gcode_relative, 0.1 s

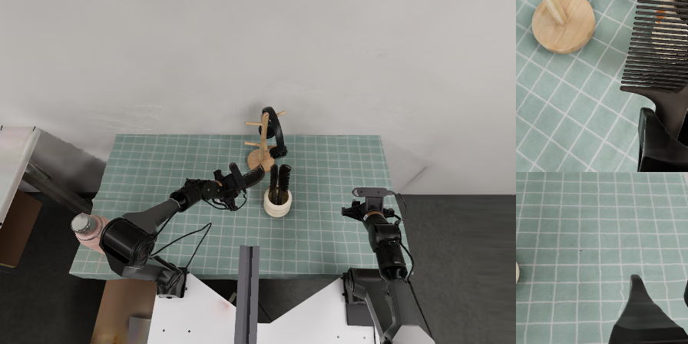R 222 -298 244, 68 -5 -73, -1 -100 6, 33. L 289 103 158, 38 -40 -83, -87 -46 -18, 19. Camera -131 20 1099, 47 1 -88, 3 -100 1

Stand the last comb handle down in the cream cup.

T1 G91 G1 X0.0 Y0.0 Z0.0 A0.0 B0.0 C0.0 S34.0
T2 G91 G1 X-2.8 Y-24.2 Z8.8 A-5.9 B-0.3 C4.3 S6.7
